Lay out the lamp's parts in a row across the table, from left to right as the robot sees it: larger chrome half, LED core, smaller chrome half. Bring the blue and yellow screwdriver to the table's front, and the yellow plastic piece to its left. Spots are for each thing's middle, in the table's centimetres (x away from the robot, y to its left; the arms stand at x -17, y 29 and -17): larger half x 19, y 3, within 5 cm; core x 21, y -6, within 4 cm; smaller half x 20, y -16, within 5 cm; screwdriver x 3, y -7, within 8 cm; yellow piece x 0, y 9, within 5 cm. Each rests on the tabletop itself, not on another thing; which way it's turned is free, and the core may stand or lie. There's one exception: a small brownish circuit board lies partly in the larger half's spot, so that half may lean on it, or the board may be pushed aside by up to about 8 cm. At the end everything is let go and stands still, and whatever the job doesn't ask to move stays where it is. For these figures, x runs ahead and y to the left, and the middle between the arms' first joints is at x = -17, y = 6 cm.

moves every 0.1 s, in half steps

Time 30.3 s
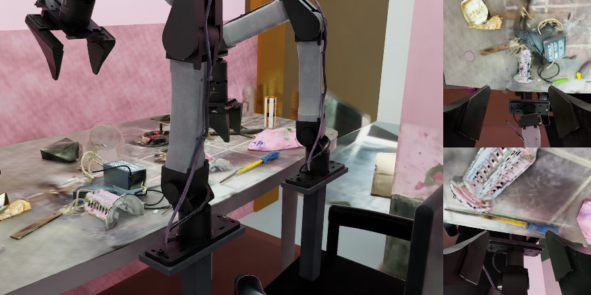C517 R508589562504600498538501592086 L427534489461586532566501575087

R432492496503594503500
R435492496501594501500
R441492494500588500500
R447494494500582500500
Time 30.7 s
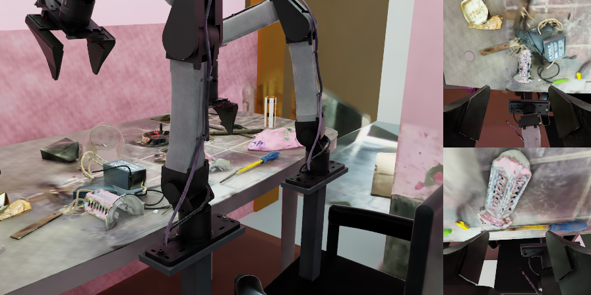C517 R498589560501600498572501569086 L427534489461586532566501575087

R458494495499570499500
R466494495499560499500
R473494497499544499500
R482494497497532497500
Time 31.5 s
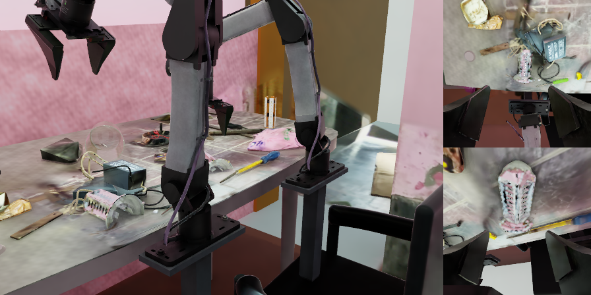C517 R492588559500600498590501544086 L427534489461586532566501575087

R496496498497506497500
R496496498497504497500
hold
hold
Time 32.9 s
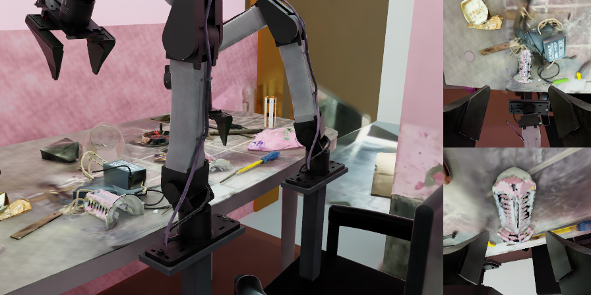C517 R492597559505600496591498542086 L427534489461586532566501575087

R488548513504500507500
R491546514504500507500
R494546511
R496546511
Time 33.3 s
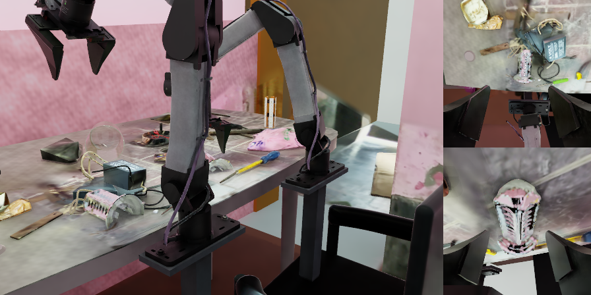C517 R491602559503600497591499542086 L427534489461586532566501575087

R497544508
R498542510
R498532510
R498524510
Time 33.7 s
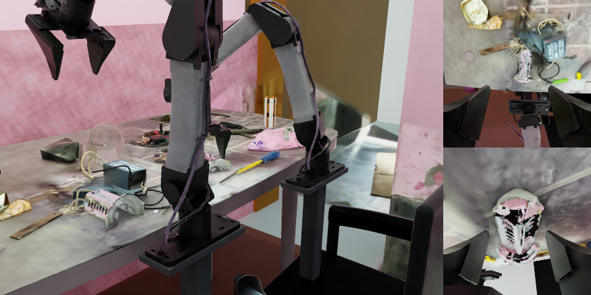C517 R491606560503600497591499542086 L427534489461586532566501575087

R498516507
R501514507
R504514507
R504514507
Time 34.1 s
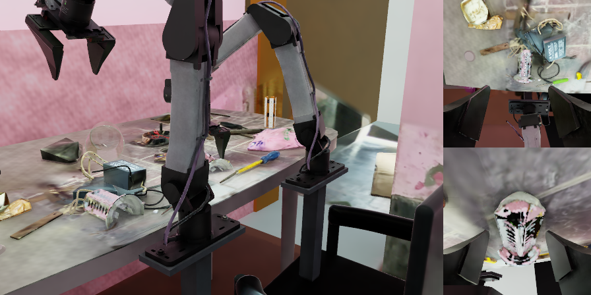C517 R490607560502600497591500542086 L427534489461586532566501575087

R504512504
R501508504
R500504506
hold
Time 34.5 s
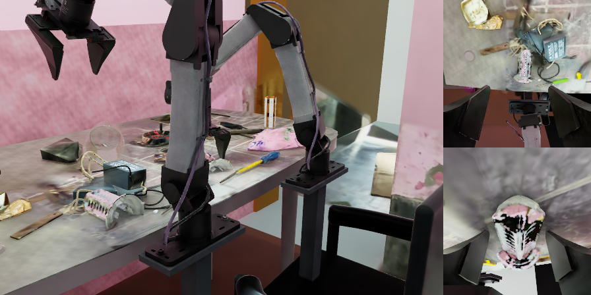C517 R490608560501600497591500542086 L427534489461586532566501575087

hold
hold
hold
hold
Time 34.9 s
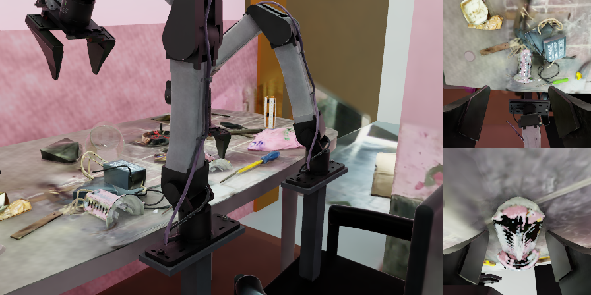C517 R490608560501600498591500542086 L427534489461586532566501575087

R501500499499500499460
R501500499499500499460
R501498499500500500460
R501498499500500500460
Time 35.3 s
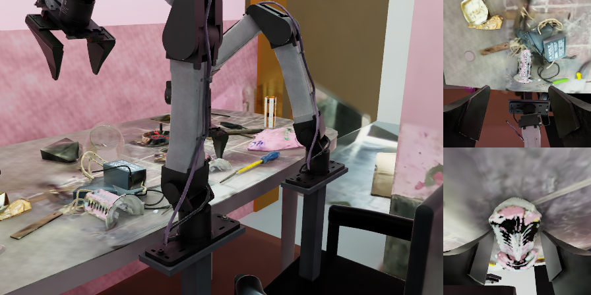C517 R490608560501600497591500542070 L427534489461586532566501575087

R501498499500500500460
R501498499500500500460
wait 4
R501478499
R501456499
R501436510500498500490
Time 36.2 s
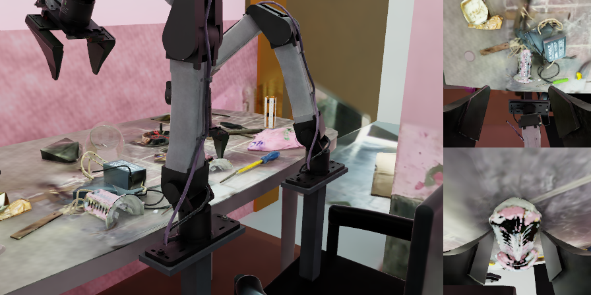C517 R491607560503600497591499542070 L427534489461586532566501575087

R496416525501496501490
R491424562503490503490
R496440589503486503490
R501464616500480500490
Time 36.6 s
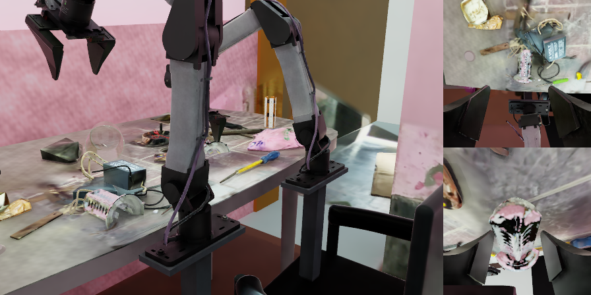C517 R489598571499600498590502544070 L427534489461586532566501575087

R505486629499474496490
R505498621498470494490
R505496608498468494490
R504498580497472497490
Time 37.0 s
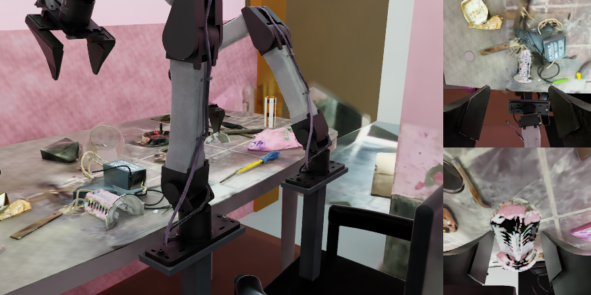C517 R489598592500600498585501552070 L427534489461586532566501575087

R504506558497476497490
R505518527497484497490
R504526510497488497490
R498516504499494499490
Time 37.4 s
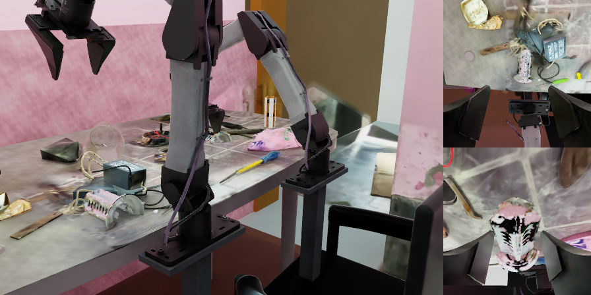C517 R490601597501600497581501559070 L427534489461586532566501575087

R497512503
R497510503
R496510504
R496510504
R496510504
R496508504
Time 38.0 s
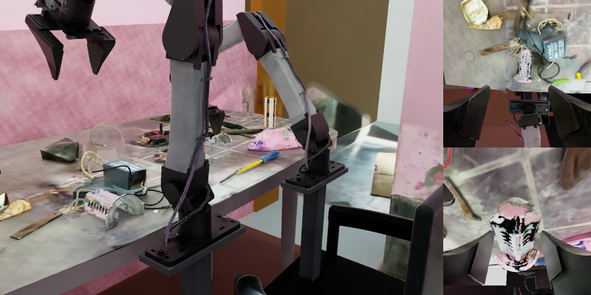C517 R490602597502600496581501559070 L427534489461586532566501575087

R496504504
R497500503
hold
hold
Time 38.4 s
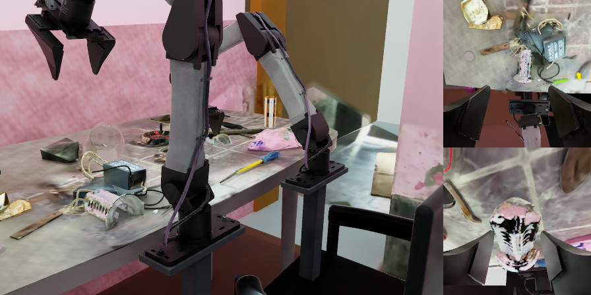C517 R490602597502600497580501559070 L427534489461586532566501575087

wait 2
R500512500
R500526500
R501534499
R501536499
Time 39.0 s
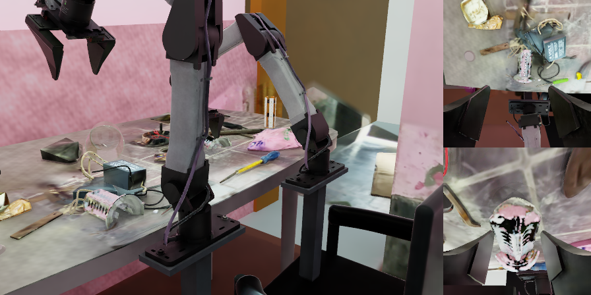C517 R490605597501600497580501559070 L427534489461586532566501575087

R500526500
R499514501
R500506500
R501504499
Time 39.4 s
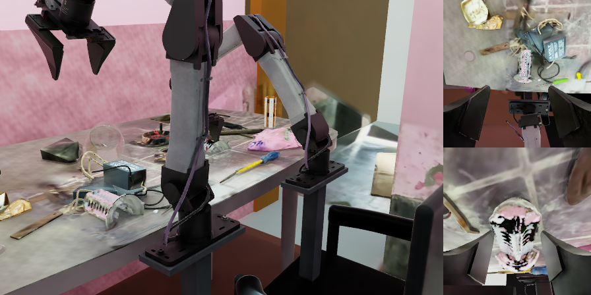C517 R489607598501600497580501559070 L427534489461586532566501575087

R503504497
R503504497
R503504497499500499514
R503502497499500499510
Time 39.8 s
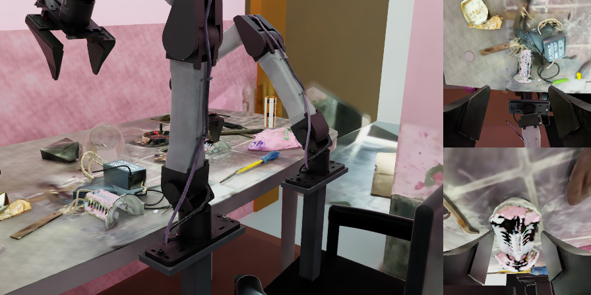C517 R489607598501600497580501559076 L427534489461586532566501575087

R503502497500500500509
R503502497
hold
R497496503
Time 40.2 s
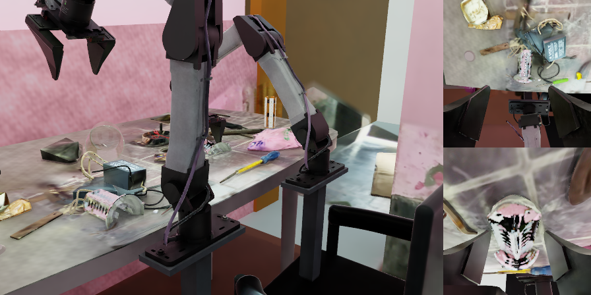C517 R490608597502600497580501559081 L427534489461586532566501575087

R497496503
R497496503
R497496503
R497496503
R499496501
R499496501
R499496501
R499496501
hold
R499496501
hold
R499496501
R499496501
R499474501
R499452501
R502416506
R511386506
R540386524503504500500
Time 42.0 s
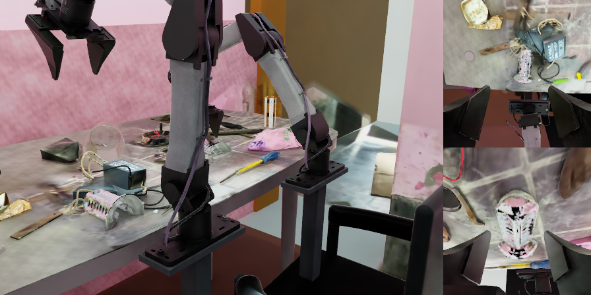C517 R488600600500600499580501560081 L427534489461586532566501575087

R570396540506506500500
R604418566510512502500
R617434586513512502500
R622444598517512504500
